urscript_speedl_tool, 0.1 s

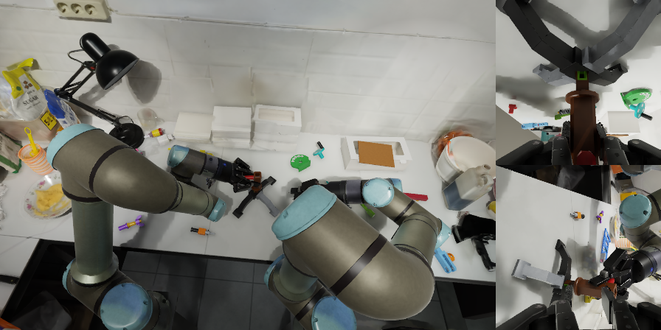R 181 883 477, -87 44 20, -43 -90 10, 34. L 46 921 552, 86 50 2, -3 0 100, 29. Camera 1053, 1 83 56, 100 -2 0

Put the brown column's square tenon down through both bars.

speedl(in_tool([0.000, 0.000, 0.000, 0.00, 0.00, 0.00]), a=5) # right
rq_move(157) # right
speedl(in_tool([0.004, 0.000, 0.005, 0.00, 0.00, 0.00]), a=5) # left
rq_move(255) # left
